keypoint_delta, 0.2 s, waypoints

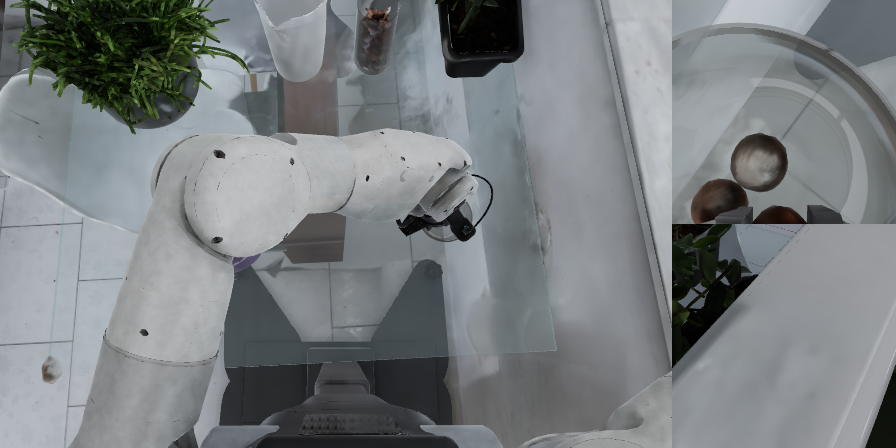R 514 446 404, -41 56 72, 87 -1 49, 80. L 190 803 202, 23 97 2, -77 19 -61, 18. Camera 855, 0 97 22, 100 0 0

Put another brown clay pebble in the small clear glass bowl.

L503505500510497509490502493
